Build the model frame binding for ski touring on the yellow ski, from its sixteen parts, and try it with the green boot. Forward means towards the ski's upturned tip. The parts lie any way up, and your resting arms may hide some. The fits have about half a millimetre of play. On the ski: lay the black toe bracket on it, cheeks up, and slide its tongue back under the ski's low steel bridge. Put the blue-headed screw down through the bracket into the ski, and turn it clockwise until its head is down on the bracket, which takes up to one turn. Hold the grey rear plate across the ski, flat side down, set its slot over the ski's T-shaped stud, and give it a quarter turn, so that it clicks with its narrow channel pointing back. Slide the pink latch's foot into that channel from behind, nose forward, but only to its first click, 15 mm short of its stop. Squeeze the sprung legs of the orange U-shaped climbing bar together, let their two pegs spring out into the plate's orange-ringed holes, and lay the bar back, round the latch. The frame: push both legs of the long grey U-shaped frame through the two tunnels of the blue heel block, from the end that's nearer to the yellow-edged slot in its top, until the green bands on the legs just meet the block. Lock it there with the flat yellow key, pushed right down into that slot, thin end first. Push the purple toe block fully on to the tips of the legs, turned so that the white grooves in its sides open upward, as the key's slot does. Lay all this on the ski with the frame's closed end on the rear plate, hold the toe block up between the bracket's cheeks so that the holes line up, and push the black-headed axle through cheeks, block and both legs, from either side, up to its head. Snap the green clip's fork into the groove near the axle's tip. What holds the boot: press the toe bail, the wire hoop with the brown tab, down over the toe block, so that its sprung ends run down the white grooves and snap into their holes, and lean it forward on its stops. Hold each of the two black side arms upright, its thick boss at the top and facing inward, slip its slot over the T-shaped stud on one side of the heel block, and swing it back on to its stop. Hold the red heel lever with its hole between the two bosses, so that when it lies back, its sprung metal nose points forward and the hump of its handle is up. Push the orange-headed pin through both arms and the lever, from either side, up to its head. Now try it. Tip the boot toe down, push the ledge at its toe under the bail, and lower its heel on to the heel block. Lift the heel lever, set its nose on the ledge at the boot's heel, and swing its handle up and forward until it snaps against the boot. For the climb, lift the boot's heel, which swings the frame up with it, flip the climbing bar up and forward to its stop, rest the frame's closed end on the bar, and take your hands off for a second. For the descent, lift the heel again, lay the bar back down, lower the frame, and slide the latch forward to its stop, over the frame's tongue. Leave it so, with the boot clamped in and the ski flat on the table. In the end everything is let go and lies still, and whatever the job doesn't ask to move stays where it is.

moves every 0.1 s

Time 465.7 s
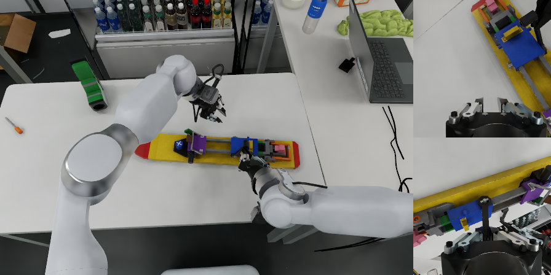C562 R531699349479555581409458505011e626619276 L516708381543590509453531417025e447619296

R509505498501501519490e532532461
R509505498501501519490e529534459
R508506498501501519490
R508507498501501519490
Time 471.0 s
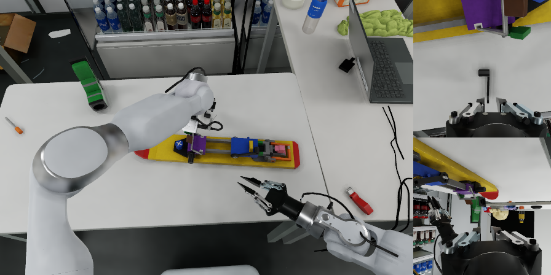C562 R524683316418520554447509416019e651628233 L501708398511583555402499521021e441608295

R490490492511492489500 L504518508
R490489492512492489500 L500505503
R490490491512491489500 L500498502
R490490491512491489500
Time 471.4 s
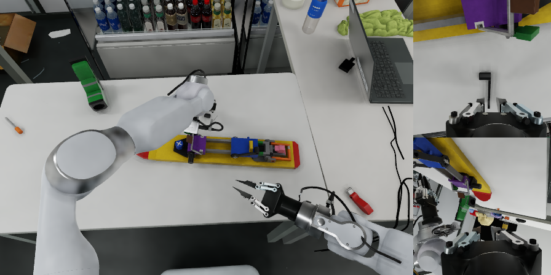C562 R520680312415525547461532414019e651627233 L501711399511583555402499520021e443612295

R490490491512491489500
R490489491512491489500 Le496507500
R490490492512492489500 Le496508500
R490490491512492490500
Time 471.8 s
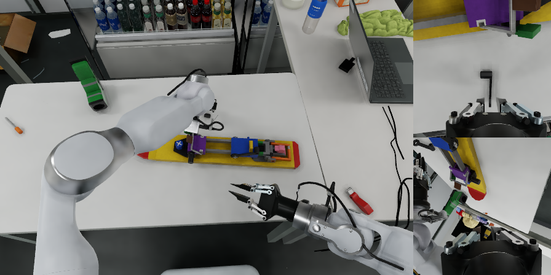C562 R516677308415531542479552417019e651626233 L502711399511583555402500521021e442613295

R489490490511491490500
R489490491510491490500
R492491495507495494500
R494493496506496495500
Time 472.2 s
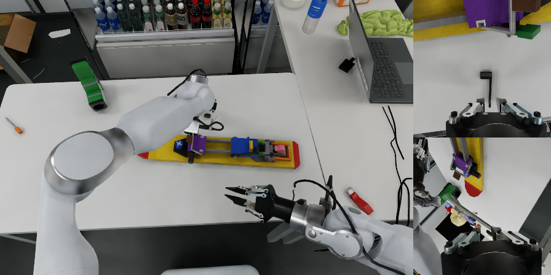C562 R513675305415536538492563423019e651626234 L502711399511583555402499521021e442614295

R494495495506495494500
R493493496507495495500
R494494496506496496500 Le497507500
R495495496505496495500 Le496507499
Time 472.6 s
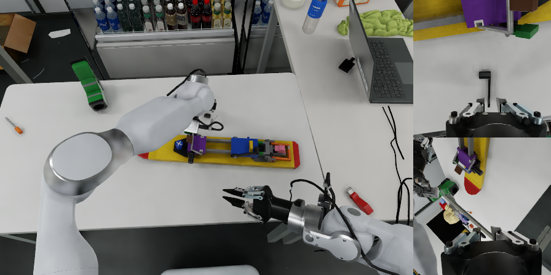C562 R511674303416540535504570429019e651625236 L501711399511583555402499521021e442615295

R494495495506496495500
R495495497505497496500
R498498498502498498500
R499498500
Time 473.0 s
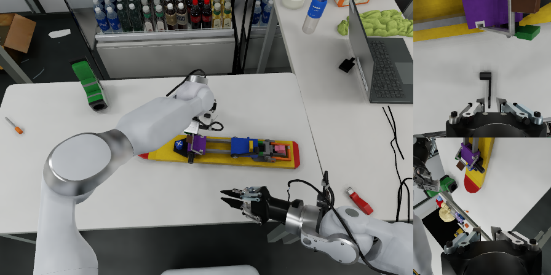C562 R510672302416542535509573433019e650621239 L501711399511583555402499521021e441615295

hold
hold
hold
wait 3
L501506504
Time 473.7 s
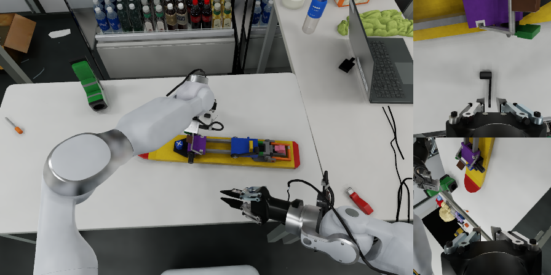C562 R510672302416542535509573433019e650621239 L501711400511583555402499521021e442616295

L501511507
L502516509
L501516510
L501513509
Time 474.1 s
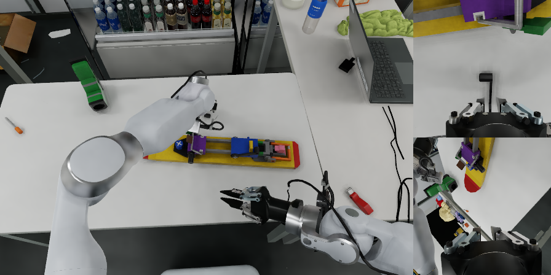C562 R510672302416542535509573433019e650621239 L502717403511583555402500521021e447621296

L500508507
L500506506
L501507505
L501507504
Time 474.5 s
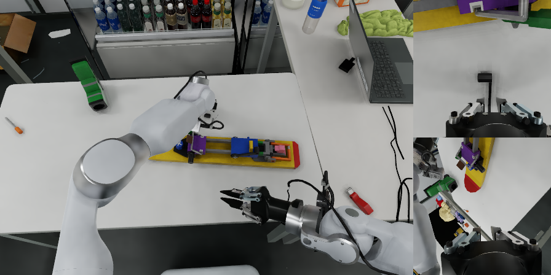C562 R510672302416542535509573433019e650621239 L502719405511583555402499521021e450623296

L501507504
L500504503
L501504503e503509499
L502505504e505511499
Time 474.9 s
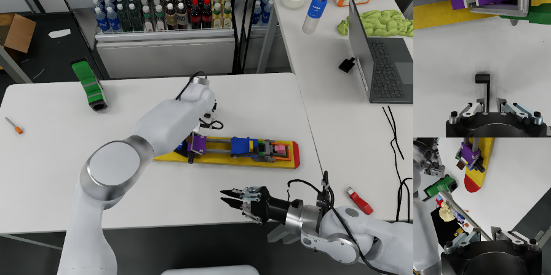C562 R510672302416542535509573433019e650621239 L502722407510583555402498521021e452626295

L504504501
L502500500
hold
hold
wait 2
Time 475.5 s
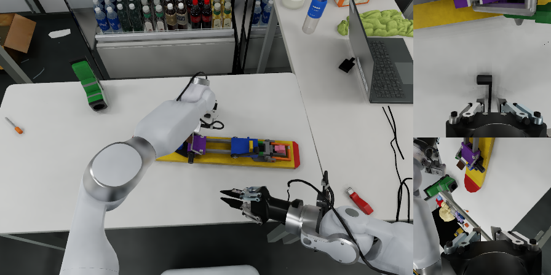C562 R510672302416542535509573433019e650621239 L503722407511583555402499521021e453628295

L501500500500501500479
L501500500500501500479
L500500501500500501489
hold
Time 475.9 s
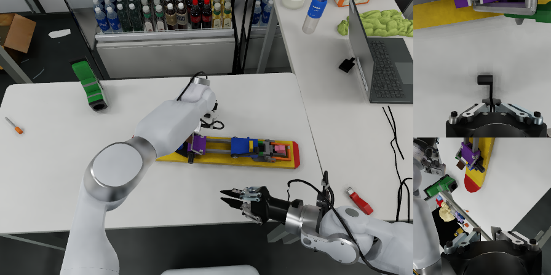C562 R510672302416542535509573433019e650621239 L503722407511583555402499521004e453628295

hold
hold
hold
hold
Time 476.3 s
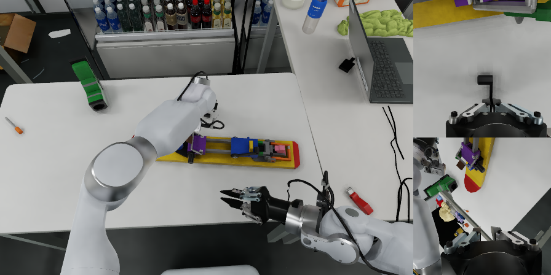C562 R510672302416542535509573433019e650621239 L503722407511583555402499521004e454628295

hold
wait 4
R489506505500500500510 L500487500
R477511510500500499510 L500474500
R476513510499500499507 L500463496498499499497
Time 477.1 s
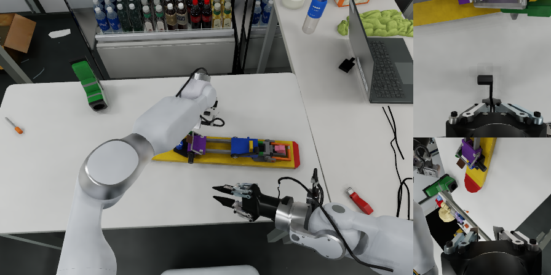C562 R504674305416542535509574433027e647623247 L502716406510584554402498520004e452624296

R480512508 L499463490495497500497
R483512508 L500465488494497500497
R490508504e491494518 L500468483493497500497
R498504501e496488510 L496471478493496500497
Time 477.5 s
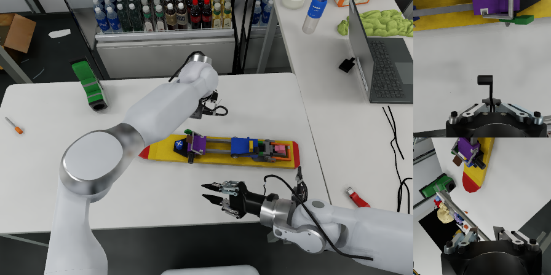C562 R498678307416542535509573432028e642625256 L501704400506589546401500515004e447616296

L496472476493496500497
L500482485495498500497
L500486482495498500497
Re498489505 L495487471492496501497
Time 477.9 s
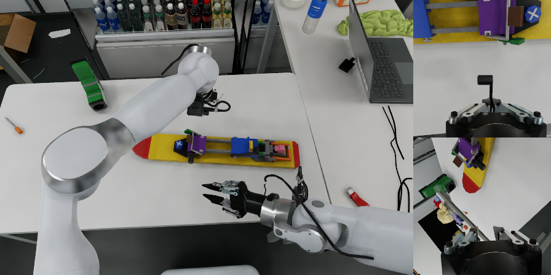C562 R498678307416542535509573432028e642623257 L499698390504593537400500510004e443611295

Re498486506 L494483468492496501497
L498488481496498500497
L498493479496498500497e492486497
L495494470493496500497e489485497
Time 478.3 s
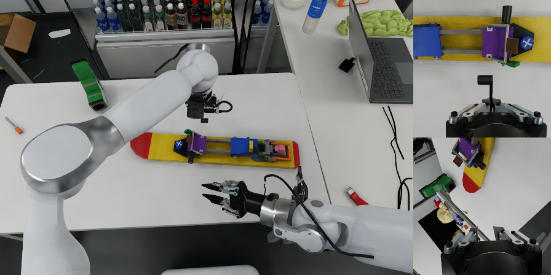C562 R498678307416542534509573432028e641620258 L498694379502596528400501504004e438606294

Re497486506 L491492467492496502497
Re497483508 L494495479495498501497
L496497478495498500497
L493498469493496501497
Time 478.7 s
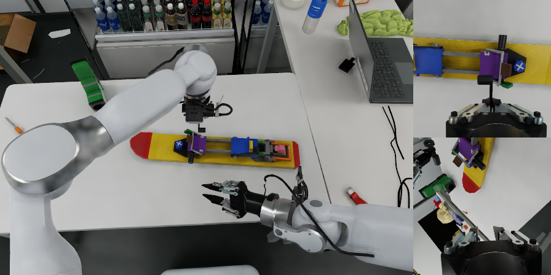C562 R498678307416542535509573432028e641617260 L495693370500598519400500500004e435603293

L492497466492496501497
Re496485507 L496498478495498500497
Re495483508 L495498478495497501497
L493499469493496501497
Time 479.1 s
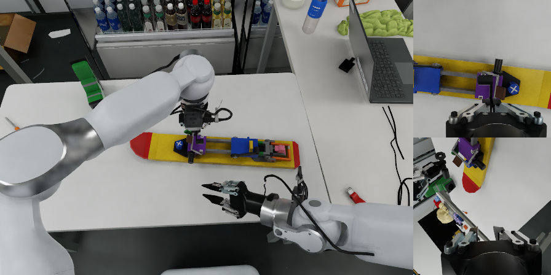C562 R498678307416542534509573432028e640613261 L493693357498600508400499494004e431601291

L492499465492496501497
L494499478495498501497
Re495485506 L495499478495498501497e497486496
Re495483508 L493499469492496501497e495483495
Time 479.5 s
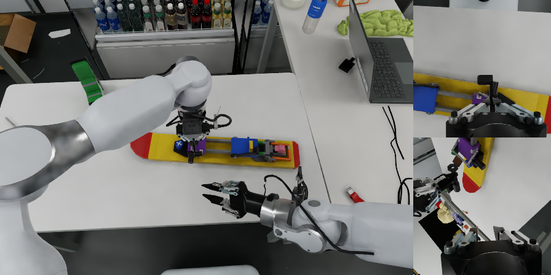C562 R498678307416542535509573432028e639611262 L491693345498600498401498489004e428598290

L490499466492496502497
L493500478495497501497
L495500478495498501497
Re495486506 L493500474494497501497e497485495
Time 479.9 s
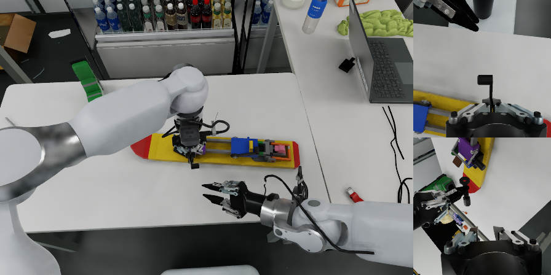C562 R498678307416542535509573432028e639609263 L489693334497599488401495485004e425595288

Re494484507 L494501474494497501497e498482494
L492500480496497502497
L496500486497498501497
L496500488497499500497
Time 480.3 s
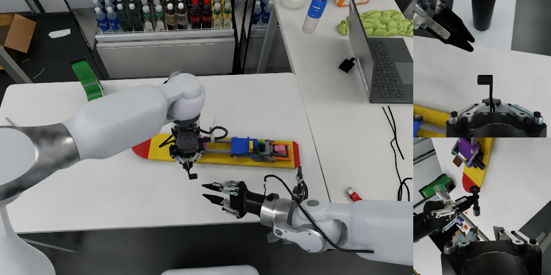C562 R498678307416543535509573432028e637606264 L487694326497598482402494482004e424591287

Re494485506 L497500489498499500497e502487497
Re493484507 L497500490498499500497e505484497
L496499492498499501497
L497500492
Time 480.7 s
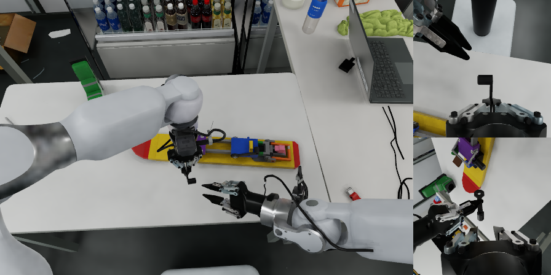C562 R498678307416543534509573432028e636603266 L486694323497598479402493480004e425588286

L498500492498499501497
Re493486506 L498500492e503492498
Re492484507 L498500495e504491498
L498499497
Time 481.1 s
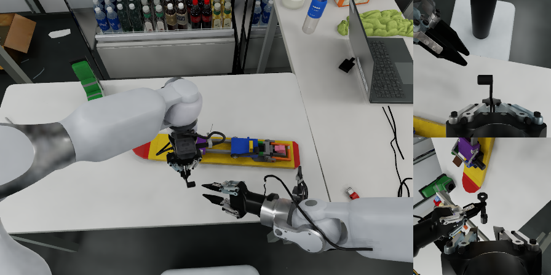C562 R498678307416542534509573432028e634600267 L486694320497597478402492479004e425586285

hold
hold
hold
hold
